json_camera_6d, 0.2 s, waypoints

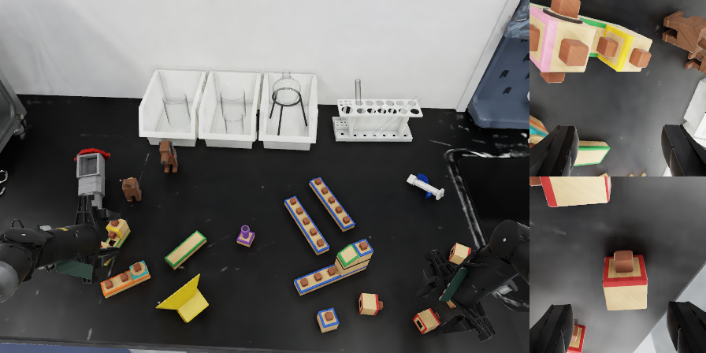R 320 247 715, -27 68 69, 35 73 -59, 55. L -309 116 778, 27 1 96, -5 -100 2, 52. Camera 766, 0 -65 -76
{"right": {"position": [0.320, 0.247, 0.715], "rotation": [0.898, -0.079, 0.433, 0.347, 0.732, -0.586], "gripper": 0.055}, "left": {"position": [-0.309, 0.116, 0.778], "rotation": [-0.961, 0.053, 0.272, -0.050, -0.999, 0.020], "gripper": 0.052}}

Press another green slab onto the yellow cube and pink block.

{"right": {"position": [0.320, 0.247, 0.715], "rotation": [0.898, -0.079, 0.433, 0.347, 0.732, -0.586], "gripper": 0.056}, "left": {"position": [-0.297, 0.102, 0.774], "rotation": [-0.943, -0.195, 0.270, 0.187, -0.981, -0.053], "gripper": 0.053}}
